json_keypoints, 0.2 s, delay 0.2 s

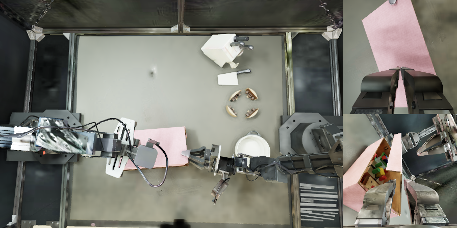R -53 -18 134, 12 99 -12, 47 5 88, 13. L -29 124 188, -9 -33 -94, -97 23 1, 0. Camera 4 4 860, 10 3 -99, 2 -100 -3
{"right": {"points": [-66.6, -136.4, 149.1, -60.3, -19.0, 120.0, -44.7, -17.2, 149.0]}, "left": {"points": [-18.5, 163.9, 301.3, -38.7, 126.7, 188.6, -19.2, 122.1, 188.4]}}

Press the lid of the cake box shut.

{"right": {"points": [-66.2, -138.0, 150.1, -58.9, -20.6, 120.7, -42.8, -19.1, 150.7]}, "left": {"points": [-18.7, 164.0, 302.1, -39.1, 126.2, 189.6, -19.6, 121.6, 189.4]}}
